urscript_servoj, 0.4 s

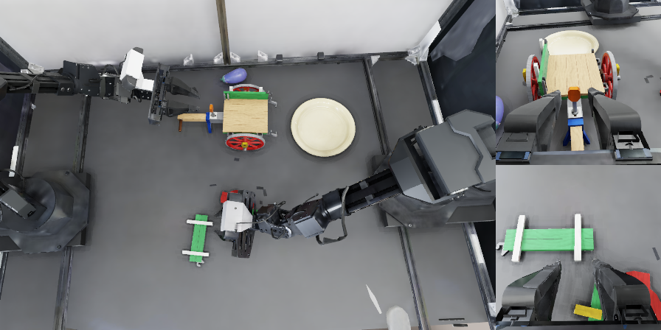R joints 14 24 29 62 -22 -46, -59 41 43, 14 77 -62, 99 -16 3, 32. L joints 53 16 38 74 -64 -34, 226 79 138, -14 -97 -21, -99 14 0, 29. Camera -162 -30 810, 31 -1 -95, -6 -100 -1
servoj([0.2525, 0.4125, 0.5004, 1.0776, -0.3785, -0.8075]) # right
rq_move(123) # right
servoj([0.9248, 0.2852, 0.6708, 1.2868, -1.1140, -0.6019]) # left
rq_move(138) # left

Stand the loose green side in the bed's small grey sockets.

servoj([0.2546, 0.4145, 0.4872, 1.0680, -0.3875, -0.8078]) # right
rq_move(120) # right
rq_move(133) # left
